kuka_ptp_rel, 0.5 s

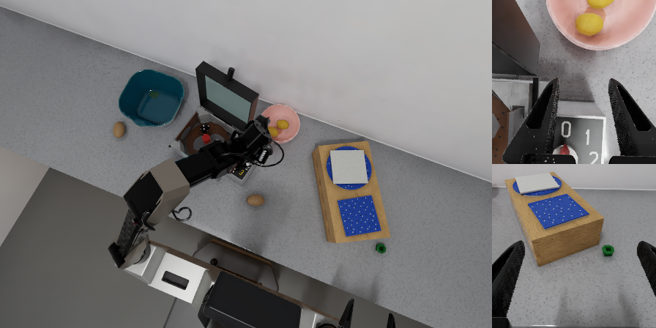R joints 0 -1 -1 0 0 -1, 131 -337 205, 99 4 -11, 4 -100 -1, 100. L joints -33 120 -98 25 14 -18, 462 107 155, 62 -9 -78, -16 -99 -1, 44. Camera 204 38 907, 22 9 -97, 38 -92 0

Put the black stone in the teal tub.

L: PTP_REL {A1 9.27, A2 -4.87, A3 4.79, A4 1.67, A5 -6.50, A6 3.68}
L: GRIP(44.9)
